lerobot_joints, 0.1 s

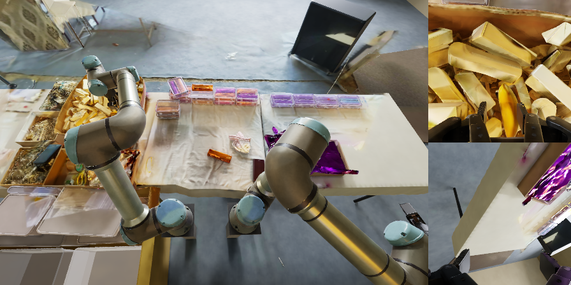R joints -42 -90 105 -101 -39 -65, -56 -745 313, 62 -48 -62, 78 50 39, 87. L joints 111 -57 68 -102 -90 -72, 627 546 176, 0 0 -100, -100 -5 0, 42. Camera -161 1 1050, 51 -3 -86, -3 -100 1
{"right_j1.pos": -41.8, "right_j2.pos": -90.2, "right_j3.pos": 105.1, "right_j4.pos": -101.1, "right_j5.pos": -38.5, "right_j6.pos": -65.5, "right_grip.pos": 99, "left_j1.pos": 110.5, "left_j2.pos": -56.5, "left_j3.pos": 68.0, "left_j4.pos": -102.0, "left_j5.pos": -89.9, "left_j6.pos": -71.7, "left_grip.pos": 48}

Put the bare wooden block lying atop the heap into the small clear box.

{"right_j1.pos": -41.8, "right_j2.pos": -90.2, "right_j3.pos": 105.1, "right_j4.pos": -101.1, "right_j5.pos": -38.5, "right_j6.pos": -65.5, "right_grip.pos": 99, "left_j1.pos": 110.5, "left_j2.pos": -57.0, "left_j3.pos": 66.9, "left_j4.pos": -100.5, "left_j5.pos": -89.9, "left_j6.pos": -71.7, "left_grip.pos": 49}
